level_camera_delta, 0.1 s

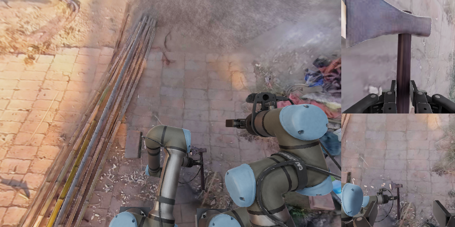R 274 571 295, 0 89 46, 100 2 -4, 87. L 231 1296 322, 79 61 9, 62 -78 -5, 25. Camera 1353, -1 86 52, 100 1 0

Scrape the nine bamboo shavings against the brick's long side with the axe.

L463500503500498499475
